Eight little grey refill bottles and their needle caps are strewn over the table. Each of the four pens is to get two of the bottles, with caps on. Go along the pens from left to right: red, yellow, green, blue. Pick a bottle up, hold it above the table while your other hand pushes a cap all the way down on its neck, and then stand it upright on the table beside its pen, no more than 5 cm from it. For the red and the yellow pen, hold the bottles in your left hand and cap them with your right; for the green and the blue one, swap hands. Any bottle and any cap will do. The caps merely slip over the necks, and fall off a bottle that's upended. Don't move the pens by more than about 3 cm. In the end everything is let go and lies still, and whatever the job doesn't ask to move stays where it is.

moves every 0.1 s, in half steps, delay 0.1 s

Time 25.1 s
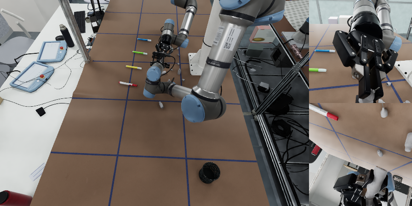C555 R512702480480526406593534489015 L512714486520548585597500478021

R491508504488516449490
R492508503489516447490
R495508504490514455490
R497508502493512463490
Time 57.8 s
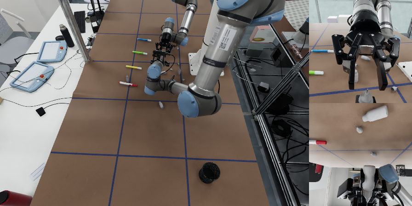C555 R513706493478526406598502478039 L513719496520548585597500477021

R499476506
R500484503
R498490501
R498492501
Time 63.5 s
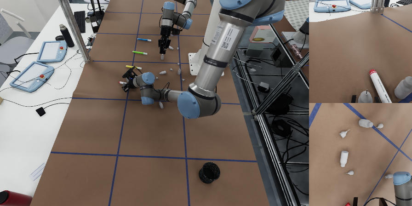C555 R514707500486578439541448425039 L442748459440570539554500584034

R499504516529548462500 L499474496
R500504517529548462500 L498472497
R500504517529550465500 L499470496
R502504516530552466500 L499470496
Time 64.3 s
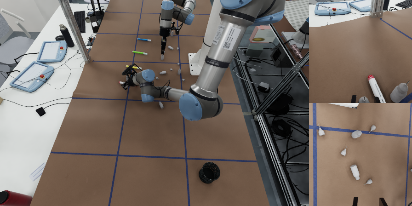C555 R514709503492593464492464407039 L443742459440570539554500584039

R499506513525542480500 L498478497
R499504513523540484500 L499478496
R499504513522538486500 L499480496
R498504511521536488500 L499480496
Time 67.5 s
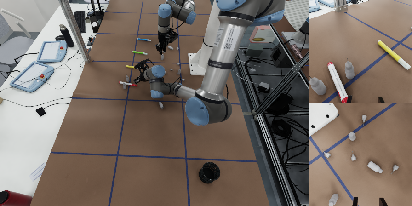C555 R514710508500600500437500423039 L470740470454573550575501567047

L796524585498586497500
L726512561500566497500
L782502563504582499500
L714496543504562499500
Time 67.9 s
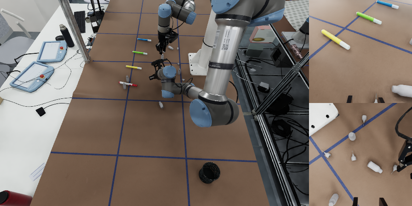C555 R514710508500600500437500423039 L502744481474575561592500539047

L750486542508572501500
L748476533511572502500
L718474526511562502500
L659478516508546501500
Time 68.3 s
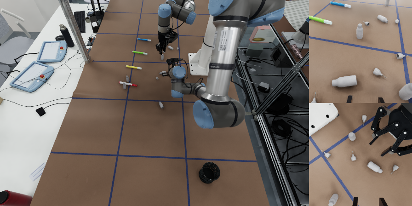C555 R514710508500600500437500422040 L531743486493573568599500511047

L599484508506528501500
L552492504503516500500
L526496501503508500500
L512498499
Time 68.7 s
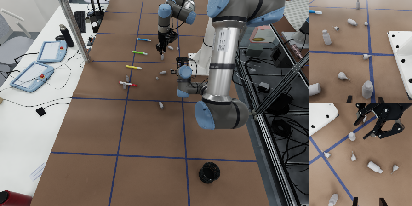C555 R514710508500600500437500422040 L547741488503571570600500496047

L504498499
hold
hold
R499512513
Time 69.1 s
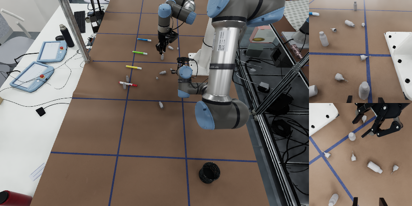C555 R514710508500600500437500422040 L548740488504570571600500494047

R499540550
R500578603
R504614663
R509636715
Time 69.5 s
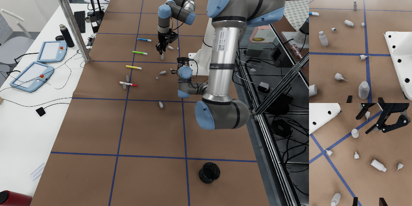C555 R515715513500600500437500423040 L548740488504570571600500494047

R509610681
R516606700
R523594703
R526582701
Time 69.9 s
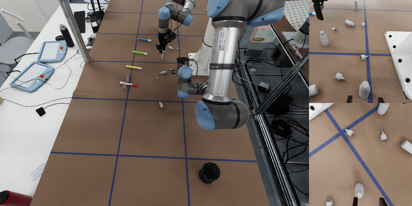C555 R516730537500600500437500423040 L547741487504571571600500494047

R524562670
R518540618
R510522572
R505510538
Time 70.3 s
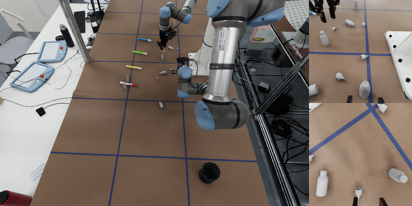C555 R519738557500600500437500423040 L547741487504571571600500494047

R503504518
R500500507
hold
hold
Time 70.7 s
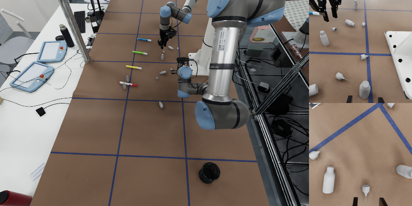C555 R519739561500600500437500423040 L547741487504571571600500494047

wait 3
R500508500 L502506506
R502518499 L502512513
R502526499 L503520518
R503534500 L502526520
R504538502 L502528520
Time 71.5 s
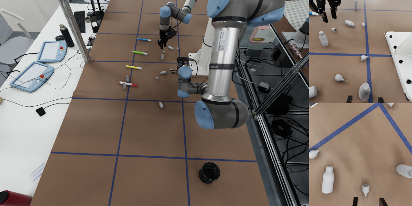C555 R519740561500600500437500422040 L548741489504570571600500494047

R504540502 L502528523
R504540502 L502528523
R504540502 L502528523
R504538502 L501528522
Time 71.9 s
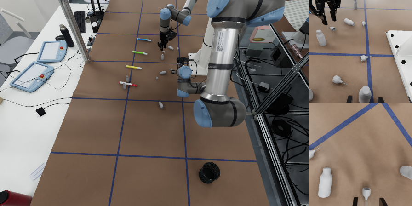C555 R519744561500600500437500422040 L548744492504570571600500494047

R504538502 L502526520
R503532500 L501522519
R503528500 L502520516
R503522500 L501516512
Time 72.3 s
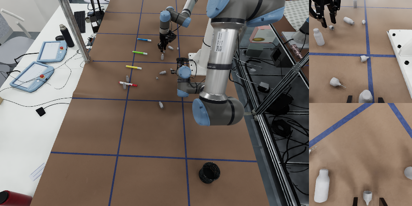C555 R519748561500600500437500422040 L548747494504570571600500494047

R503518500 L500512507
R504512499500498500460 L501510504499500498460
R504510499500498500460 L501508502499500498460
R503506498500498500460 L500506500499500498460
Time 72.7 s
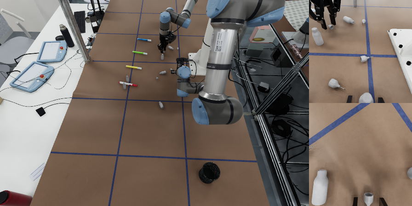C555 R519750561500600500437500422040 L548749496504570571600500494047

R503506500 L500504500
R503506500502500499468 L499504498500500500466
R503504500502500499482 L499502498500500500480
R503504500502500499485 L499502498498498501480
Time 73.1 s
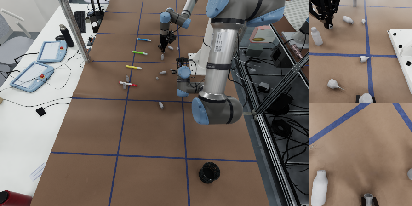C555 R519750561500600500437500422015 L548749496504570571600500494021

R503504500502500499485 L499502498498498501480
R503500500502500499485 L499498498
R503496500 L500494497
R503486500 L502486496
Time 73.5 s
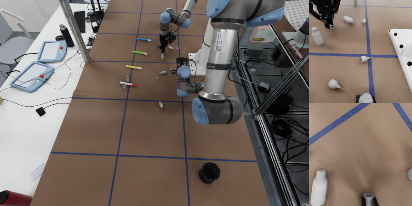C555 R519751561500600500437500422015 L548749496504571571600500495021

R503478500 L502476496
R503470500 L502468499
R500464500 L502464499
R498462501 L500462500
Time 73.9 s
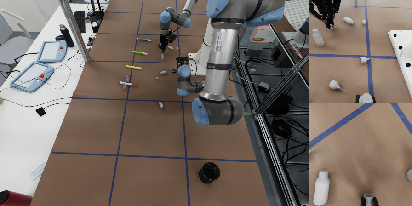C555 R520749561500600501437501422015 L548747496503571570600500495021

R498460501 L499462498
R498460501 L499462498
R498460501 L499462498
R498470501 L499470498
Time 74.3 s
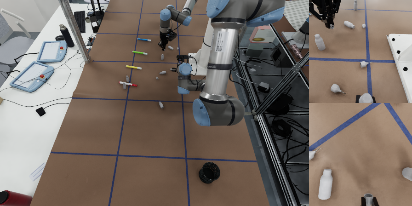C555 R520744561500600501437501422015 L548742496503571570600500495021

R498478501 L499478498
R498486501 L499486498
R498492501 L499492498
R498496501 L502496499
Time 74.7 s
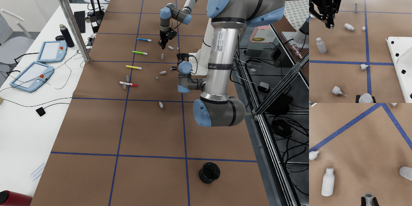C555 R520742561500600501437501422015 L548739496503571570600500495021

hold
hold
hold
hold
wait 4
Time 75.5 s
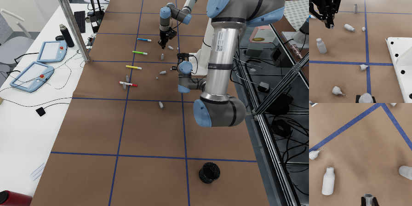C555 R519741561500600501437501422015 L548739496503571570600500495021

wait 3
R501494492491488501490 L497490502
R500488483485476503490 L494480502
R500482476477464506490 L491472504
R499478471474458509490 L485468506
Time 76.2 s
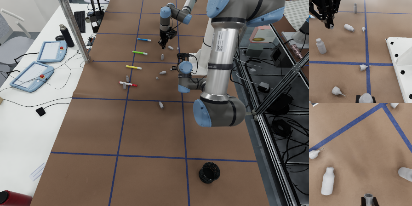C555 R520741560500600498441498420015 L548738496503571570600500495021

R499476468474454511490 L479470508502502499490
R498474467472452513490 L475472510
R500474466473452514490 L471476514504504499490
R500472466472452515490 L468480518506504498490
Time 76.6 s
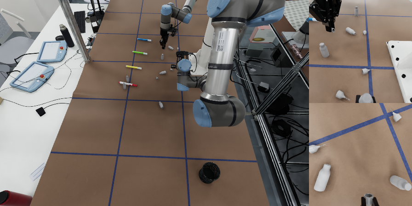C555 R519738556497599487457487411015 L546735497504571571600500494021

R500472466473452517490 L467484519507504500490
R500472466474452519490 L466488517507504500490
R500472466475452520490 L467490519507504500490
R500474466474452521490 L465492520507504500490
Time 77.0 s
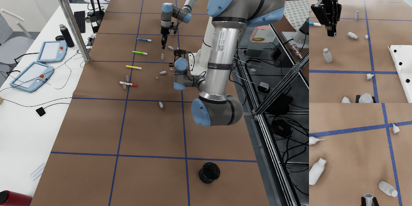C555 R519735552494597475476474406015 L542733499506569573600500493021

R500474466475452523490 L465494520506504498490
R500474466475452523490 L465494520506504498490
R501476467474454526490 L465496520506504498490
R501476467475454528490 L465496520506504498490
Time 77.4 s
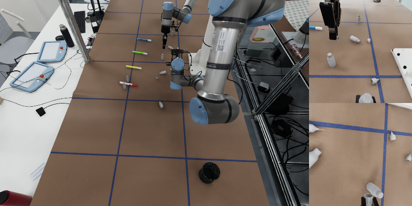C555 R519732548492593463498463407015 L539732502507566574600499491021

R501476467477456529490 L465498520507504500490
R501476467477456529490 L465498520507504500490
R501476467476458532490 L464498521507504500490
R501476467476458532490 L464498521507504500490
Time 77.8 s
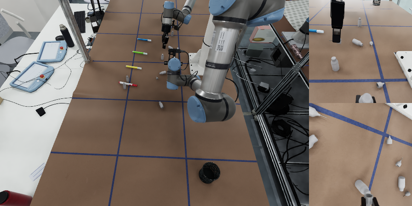C555 R519729544489587452520455413015 L535732504509564576599499489021

R503476466477458534490 L465498523507504500490
R503476466478460535490 L466498522506504498490
R503476466477460536490 L466498522506504498490
R501476467478462538490 L466498522506506498490
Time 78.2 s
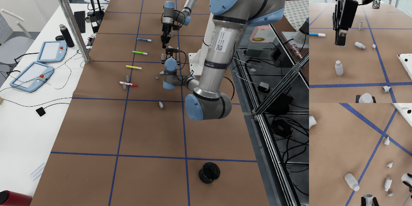C555 R519725540487580442541451423015 L531732507510562578599499487021

R501476467478462538490 L466498522507506500490
R501476467479464540490 L466498525507504500490
R501476467478464541490 L466498525507504500490
R502474464479466542490 L466496525509504499490
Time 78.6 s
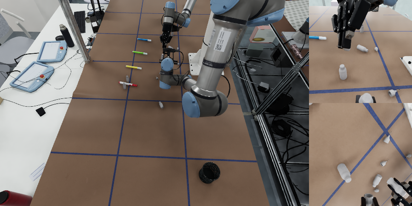C555 R519722536485572432560452436015 L527732510513560579599499485021

R502474464479468542490 L468496523509504499490
R502474464480468544490 L469496525508504497490
R503474466480470544490 L469494525506504498490
R503474466479470547490 L470494527506504498490
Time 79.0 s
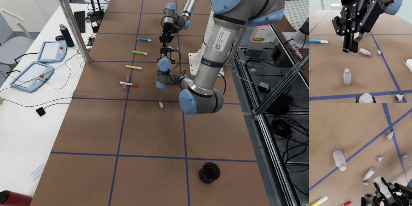C555 R519719532483563424576459449015 L523731513514557581599499483021

R503474466479472547490 L470492527507504500490
R503474466481474548490 L470492527507504500490
R500474466481474548490 L471490528507504500490
R501476467481476548490 L473488527507504500490
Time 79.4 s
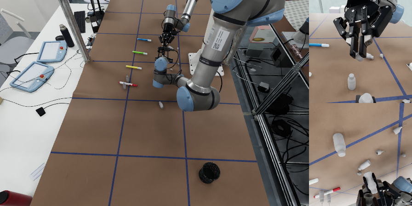C555 R519716528481552417588472462015 L520731517516554582598499481021

R501482474485482538490 L479490522504502499490
R501482474486484535490 L482490520504502499490
R501484477487486534490 L484490519504502499490
R502484479488488531490 L486490518
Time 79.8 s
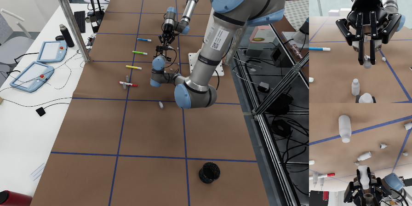C555 R519713525480543412595486472015 L517730520517552583598500480021

R501482474487486537490 L485486521504504499490
R502480472485486541490 L485482523506504498490
R502476469482486547490 L487478527507504500490
R502476469482486550490 L488476528507504500490
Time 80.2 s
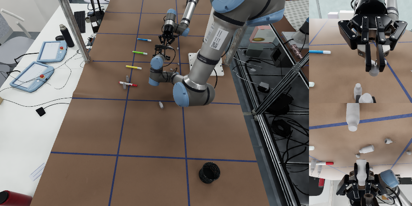C555 R519711522480535409597499478015 L516728522519551584598500479021

R502480476486490539490 L491478521
R503486483490494527490 L494482516
R502492489494496516490 L495486511
R501496494497498507490 L497490507
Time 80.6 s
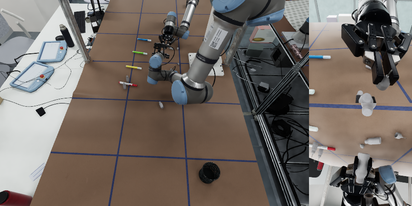C555 R519709519479526406597514482015 L515726525520549585597500477021

R502500496 L497490507
R500500497 L499492506
L499490506
L499490506
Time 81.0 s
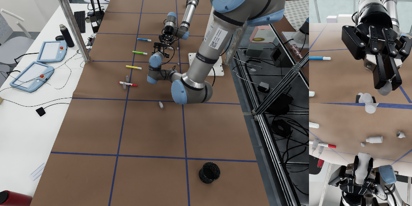C555 R519708519479524405597516482015 L515725526520548585597500477021

L498490504
L498492504
L498494504
L497494502
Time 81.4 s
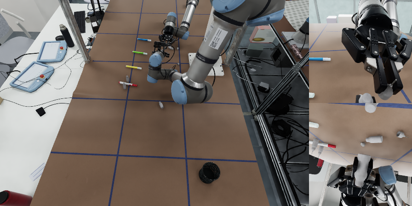C555 R519708518479524405597516482015 L515724526520548585597500477021

L497496502
L498496501
hold
hold
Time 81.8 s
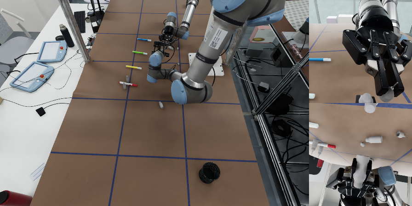C555 R519708518479524405597516482015 L515724527520548585597500477021

hold
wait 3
R498504501504498512490
R497508502509494523490
R495510504515492534490
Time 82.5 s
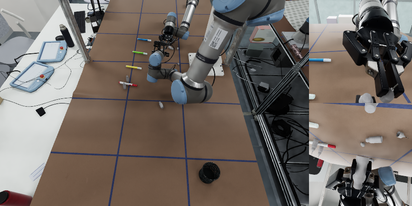C555 R519709519479525405597517483015 L515723527520548585597500477021

R492512503518490542490
R489512505516490543490
R485512506515490541490
R487508507511492532490
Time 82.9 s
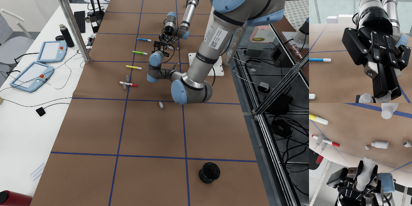C555 R519710519478527406594533488015 L515723527520548585597500477021

R486508505506494523490
R485506506504496512490
R488504504502498506490
R487502502
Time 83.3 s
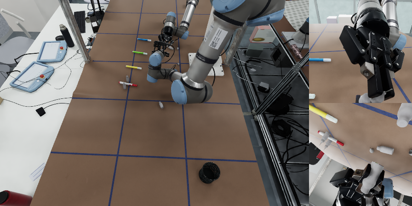C555 R517711520478528407590543492015 L515723527520548585597500477021

R487502502
R490502503
R488502504
R490504503
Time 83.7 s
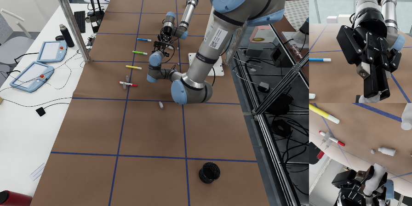C555 R516711520478528407590544492015 L515724527520548585597500477021

R490502503
R491504501
R492504503
R492504503500502497490
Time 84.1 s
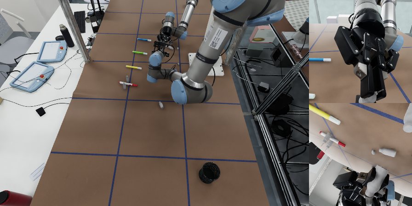C555 R515711520478528407590544492015 L515724527520548585597500477021

R492506503498502494490
R492504503498502494490
R492506503496506481490
R491504504493510470490
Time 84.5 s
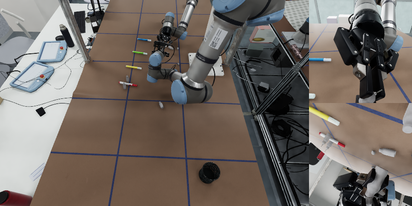C555 R515712520478528406590542492015 L515724527520548585597500477021

R491504504493510470490
R490504503492512461490
R490506503490514455490
R491506504488516449490
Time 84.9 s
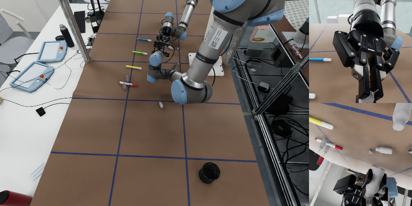C555 R514712521478528406595530487015 L515724527520548585597500477021

R492506503489516447490
R495506504490514455490
R497506502493512463490
R498504501495508476490
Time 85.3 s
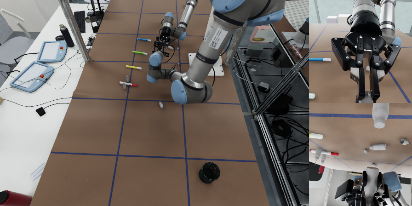C555 R514713521478528406598509480015 L515724527520548585597500477021

R498504501497504485490
R498504501500502493490
hold
hold
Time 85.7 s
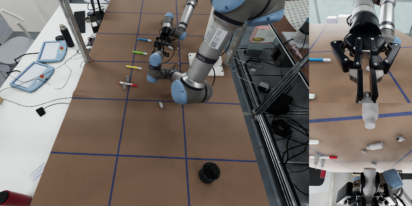C555 R514713521478528407597501478015 L515724527520548585597500477021

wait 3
R500502500
R501504502
R501506502
R501504502
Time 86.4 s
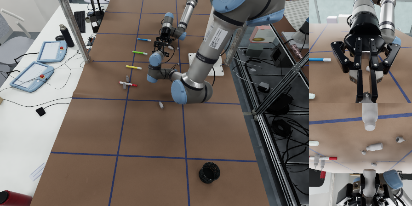C555 R514714521479529407597500478015 L515724527520548585597500477021

hold
R502502499498500501525
R502502499500500500525
R502500499500500500525
